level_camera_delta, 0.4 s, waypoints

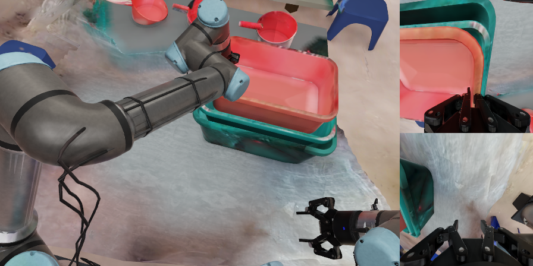R 338 760 218, -43 87 25, 4 29 -95, 63. L 137 719 749, 21 91 36, -96 12 27, 9. Camera 956, 7 84 54, 100 -9 0

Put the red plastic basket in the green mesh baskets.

R500500500500500500499 L499537500500500500491
